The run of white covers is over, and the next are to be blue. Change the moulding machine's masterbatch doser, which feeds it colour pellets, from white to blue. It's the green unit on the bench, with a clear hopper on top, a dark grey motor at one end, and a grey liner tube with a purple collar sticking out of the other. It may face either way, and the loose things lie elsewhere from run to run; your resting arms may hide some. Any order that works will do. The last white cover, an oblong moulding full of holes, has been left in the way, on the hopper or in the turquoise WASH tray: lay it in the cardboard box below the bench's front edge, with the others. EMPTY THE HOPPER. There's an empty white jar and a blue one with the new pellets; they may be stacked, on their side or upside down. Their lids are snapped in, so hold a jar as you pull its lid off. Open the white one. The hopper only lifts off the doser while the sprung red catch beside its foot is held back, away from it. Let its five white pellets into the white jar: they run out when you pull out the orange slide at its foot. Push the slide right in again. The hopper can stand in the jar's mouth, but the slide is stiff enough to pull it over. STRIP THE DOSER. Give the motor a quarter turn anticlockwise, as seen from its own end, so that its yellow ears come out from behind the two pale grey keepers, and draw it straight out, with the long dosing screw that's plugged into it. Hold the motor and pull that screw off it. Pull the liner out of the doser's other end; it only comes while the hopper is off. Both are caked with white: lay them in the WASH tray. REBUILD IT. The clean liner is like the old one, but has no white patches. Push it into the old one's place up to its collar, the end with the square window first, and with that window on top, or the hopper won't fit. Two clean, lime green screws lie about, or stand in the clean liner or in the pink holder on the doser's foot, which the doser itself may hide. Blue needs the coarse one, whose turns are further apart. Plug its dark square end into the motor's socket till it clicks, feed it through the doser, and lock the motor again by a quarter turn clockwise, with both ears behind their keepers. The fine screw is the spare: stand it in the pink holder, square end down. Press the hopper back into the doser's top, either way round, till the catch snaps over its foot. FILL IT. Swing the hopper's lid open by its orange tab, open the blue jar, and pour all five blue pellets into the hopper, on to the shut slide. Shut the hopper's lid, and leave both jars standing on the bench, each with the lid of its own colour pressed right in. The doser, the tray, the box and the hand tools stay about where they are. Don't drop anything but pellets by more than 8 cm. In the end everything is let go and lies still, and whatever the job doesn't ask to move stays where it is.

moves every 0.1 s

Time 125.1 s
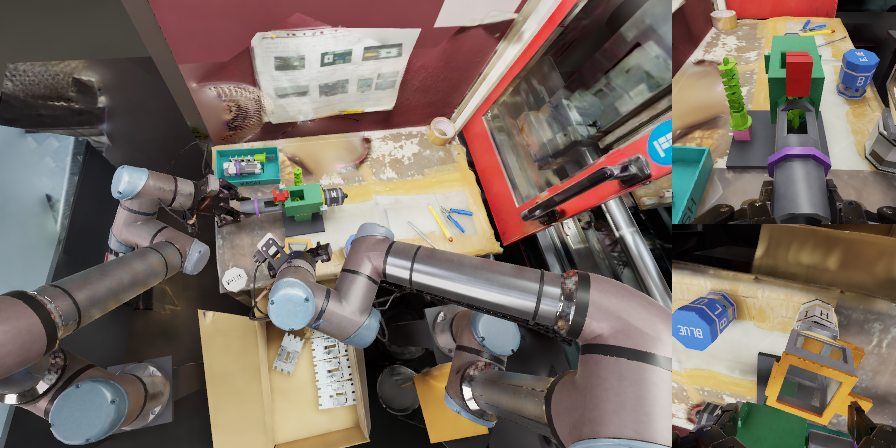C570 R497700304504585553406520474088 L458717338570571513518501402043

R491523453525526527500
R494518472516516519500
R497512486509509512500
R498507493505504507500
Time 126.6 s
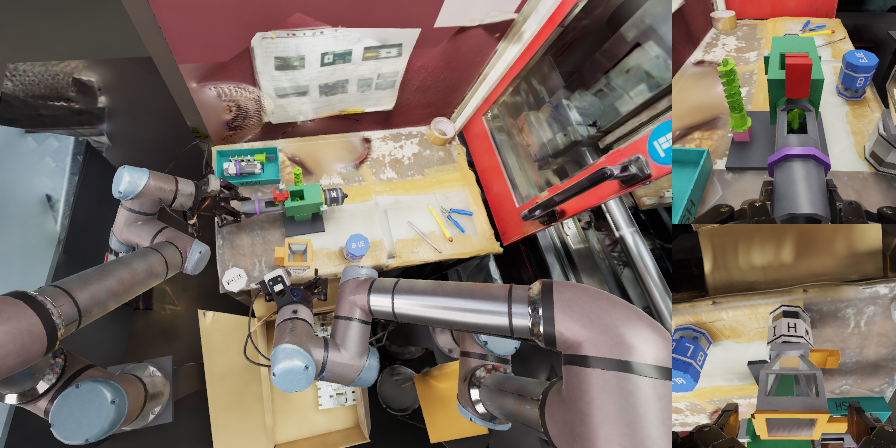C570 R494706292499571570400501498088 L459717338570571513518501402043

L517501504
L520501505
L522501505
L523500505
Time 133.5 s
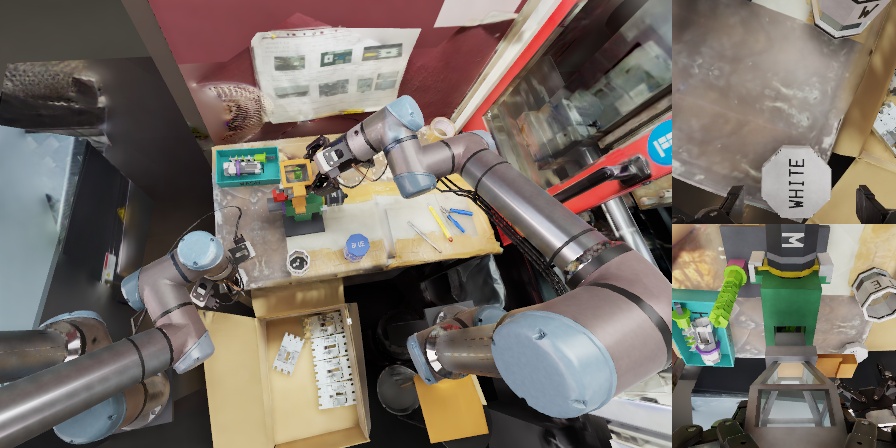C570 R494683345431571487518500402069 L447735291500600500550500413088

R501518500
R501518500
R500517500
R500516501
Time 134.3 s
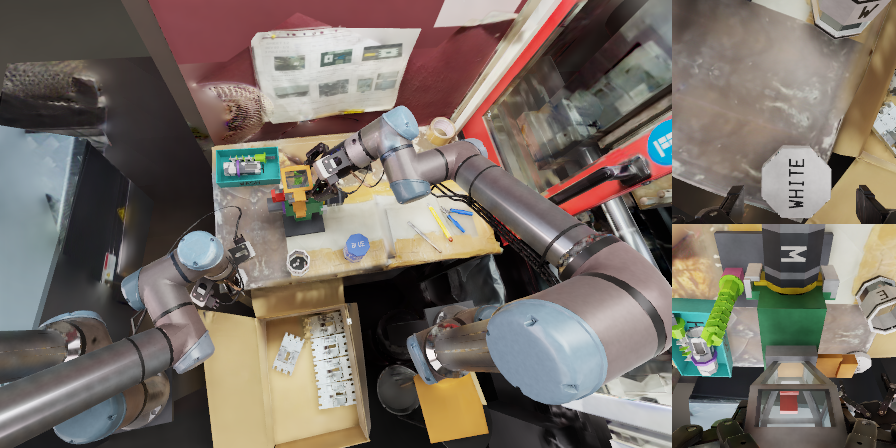C570 R494691345431571487518500402069 L447735291500600500550500413088

R500508500
R500505500
R500503500
R501503500
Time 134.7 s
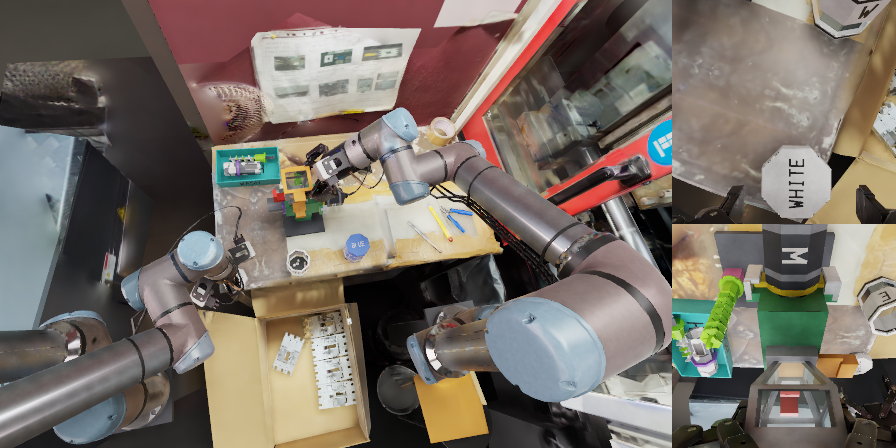C570 R494692345431571487518500402069 L447735291500600500550500413088

R501503500
R501503500
R501503500
R501503500
R501503500
R501503500
R501503500
R501503500
R501501500499500500520
R501499499500500500520
R501499499500500500520
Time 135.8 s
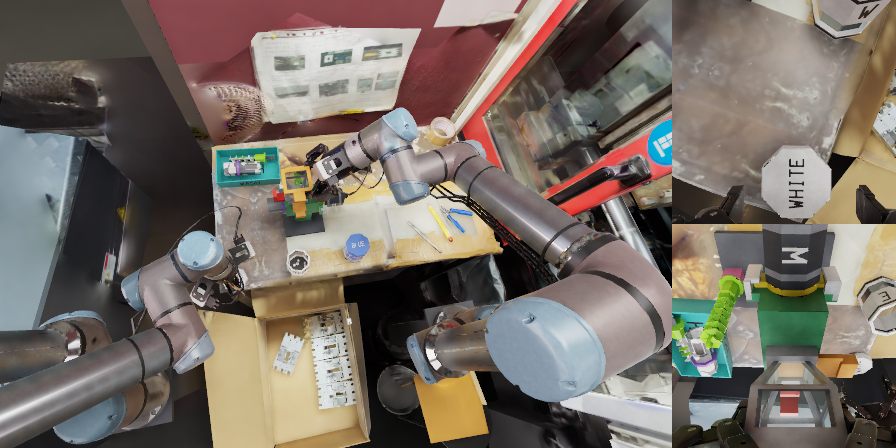C570 R494692345431571487518500402069 L447735291500600500550500413088

R501500499500500500520
R506494501500500500519
R511488502
R523475505
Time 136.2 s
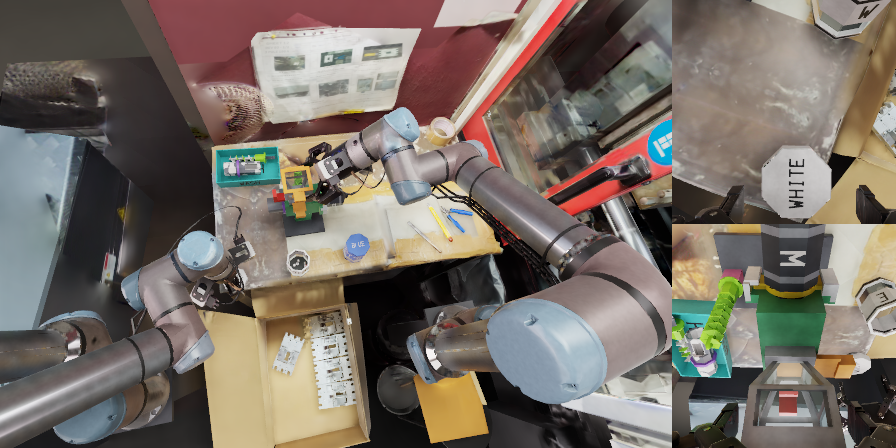C570 R495691345431571487518500402088 L447735291500600500550500413088

R534464507
R536458500498508489462
R535456493497516478462
R523465482498530468462
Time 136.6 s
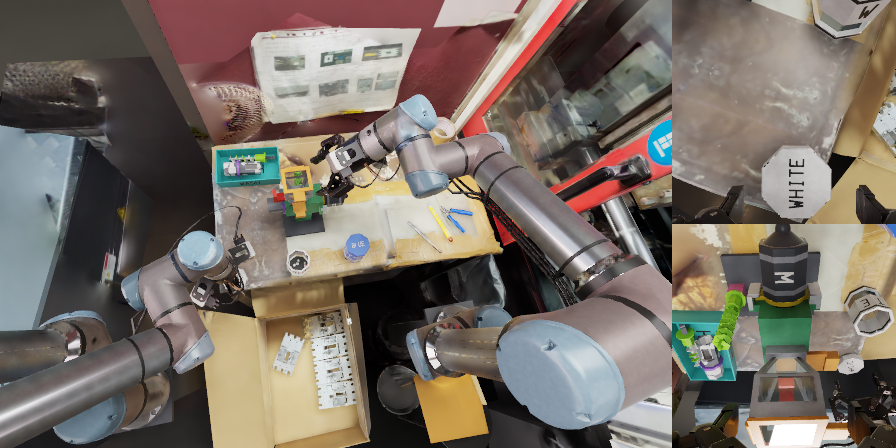C570 R502684345433574488515498401088 L447735291500600500550500413088

R511474473501542462490
R501482469507554466474
R494487468515562471489
R490488470522568485500
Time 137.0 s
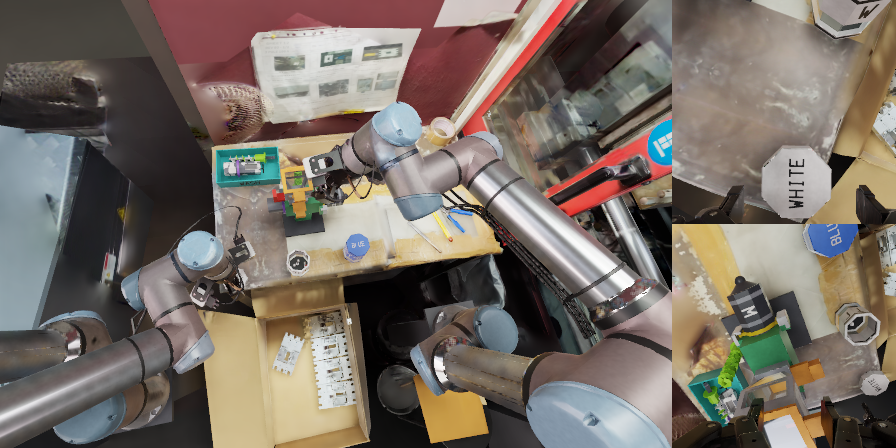C570 R504679338462592511475502403050 L447735291500600500550500413088

R488489470529571496500
R486491469532572510500
R484491468536571521500
R482494468536566532500
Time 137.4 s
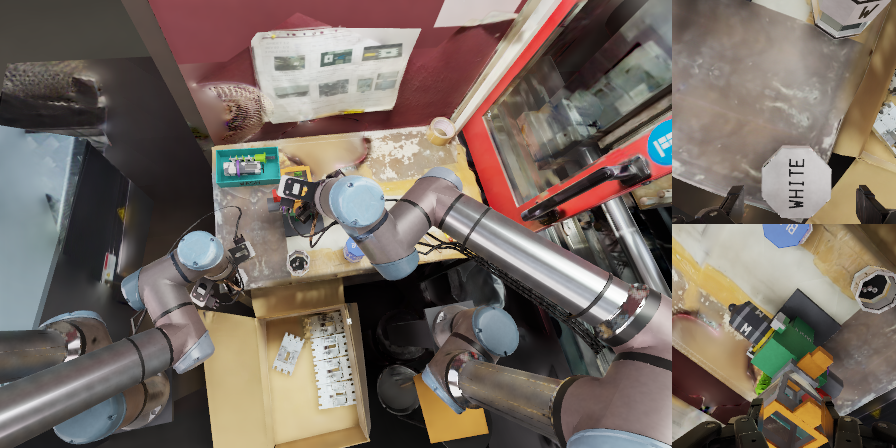C570 R501677332480585548429521432051 L447735291500600500550500413088

R479498468535561539500
R482501477530548537500
R486504487523535532500
R492504493515522522500
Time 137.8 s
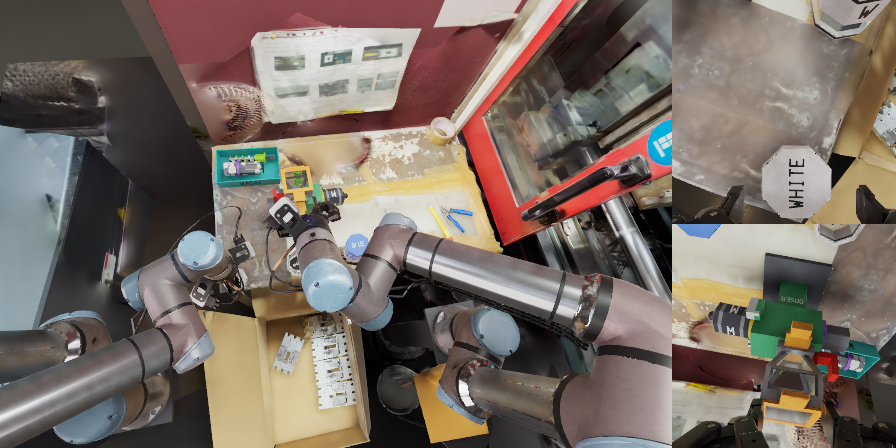C570 R497677327485565574405512471051 L447735291500600500550500413088

R496504498509512514500
R498503499505506507500
R499502500502503504500
hold
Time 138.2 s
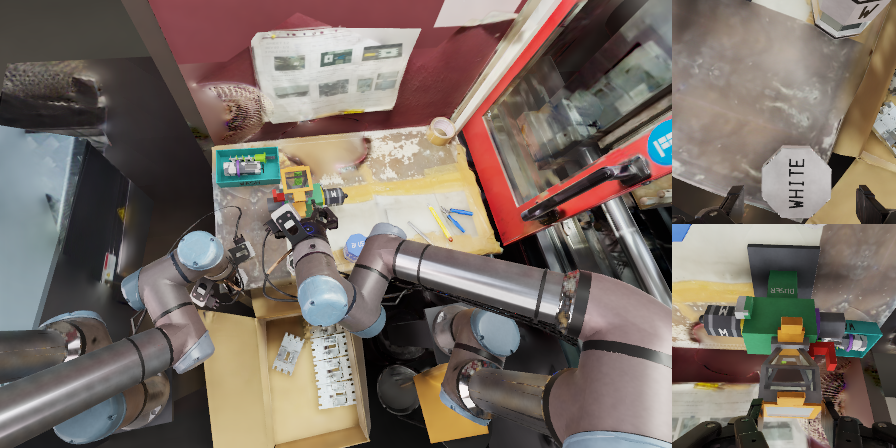C570 R496678326486558580402502481051 L447735291500600500550500413088

hold
hold
hold
hold
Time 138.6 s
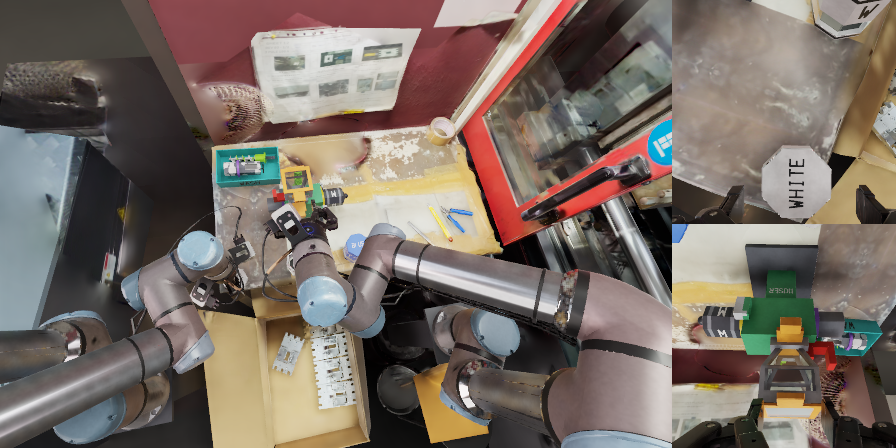C570 R495678326486558580402502482051 L447735291500600500550500413088

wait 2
R500503504 L500506500
R499506508498500501500 L500512500500501501500
R497512516 L500523501
R496517524 L500532501
R496517524 L500532501
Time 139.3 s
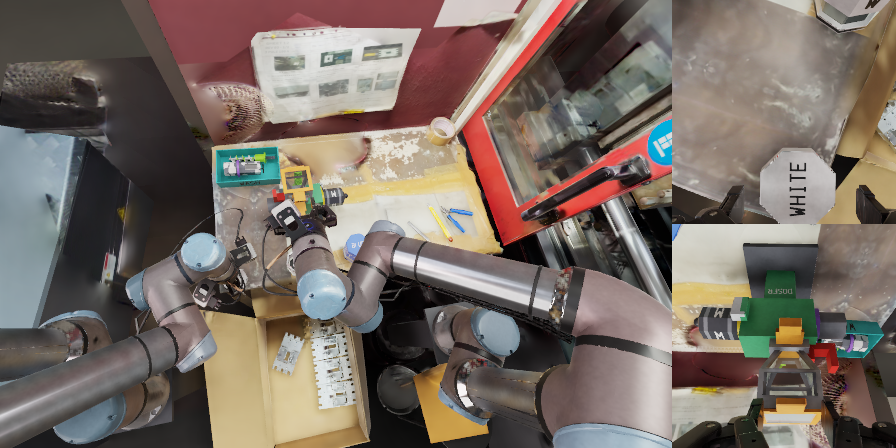C570 R495681329485559580402501482051 L447740291499600500549501413088

R496516523 L499530500
R497511516 L499521500
R498507510 L500513500
R499503506500500501460 L500507500500500500460
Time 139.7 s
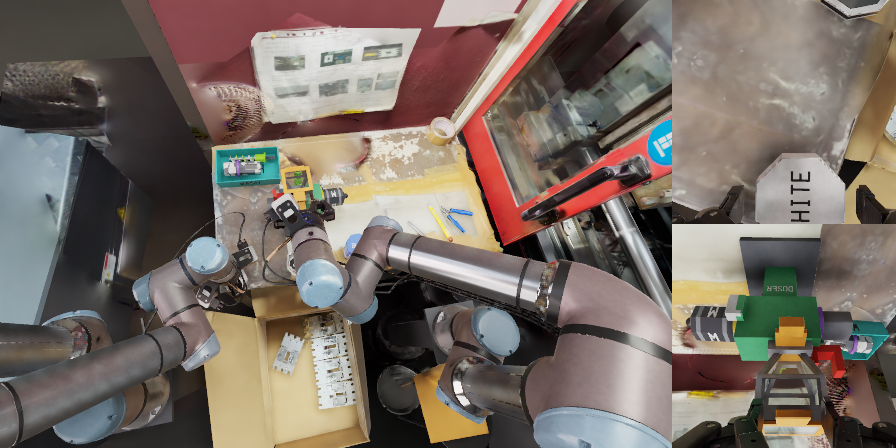C570 R494684333485559579402501482051 L447746291499600500549501413088

R499501503500500501460 L500504500500500500460
R499500502500500501460 L500502500500500500460
hold
R500500501500500500461 L500501500500500500460
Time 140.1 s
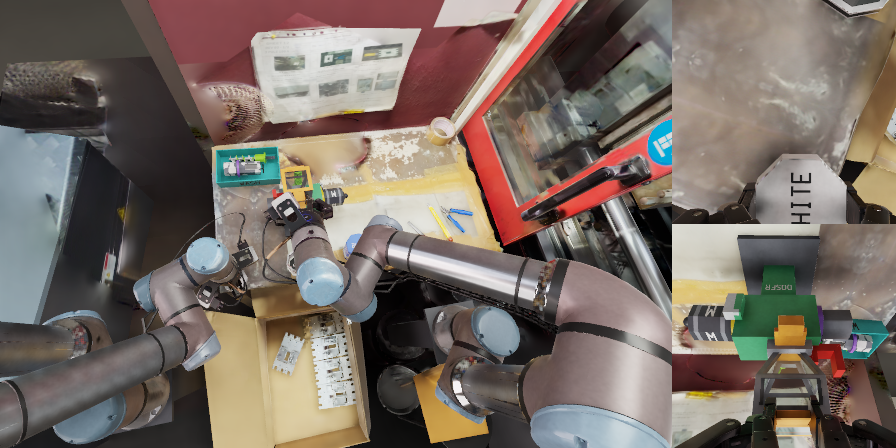C570 R494684334485559579402500482029 L447746291499600500549501413068

R500500500500500500471 L500500500500500500460
R501494500496500499471 L500500500500500500460
R501489500493500498471 L500500500500500500460
R502479501486500497490
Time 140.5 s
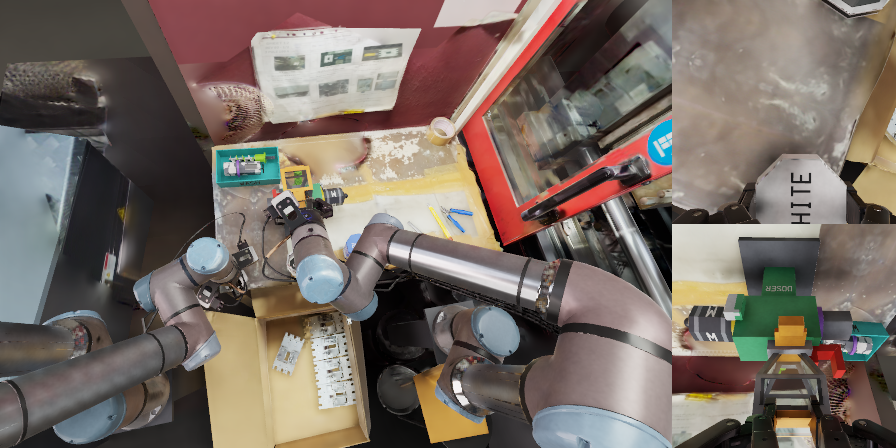C570 R494684334485561578402500481029 L447746291499600500549501413068

R502470501481500497490
R502463505477500496490
R501459509475500496490
R500459514474500495490
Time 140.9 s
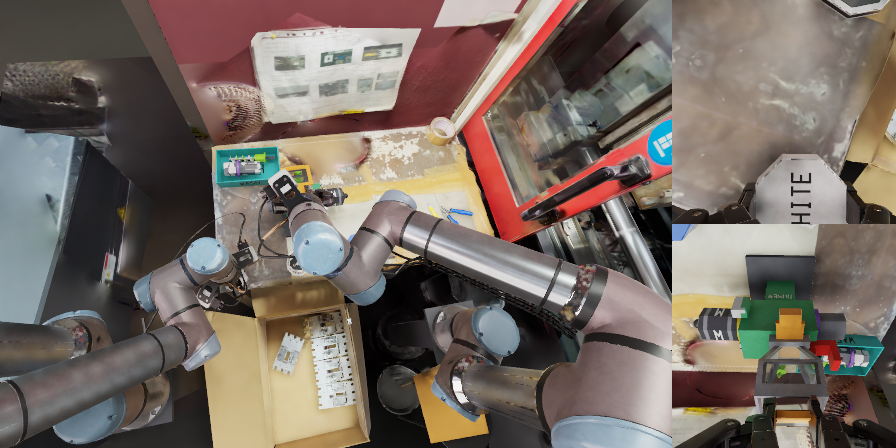C570 R494678335487573567402500481029 L447746291499600500549501413068

R499460518474500495490
R497464523473500495490
R496467527473500495490
R495473531473500495490
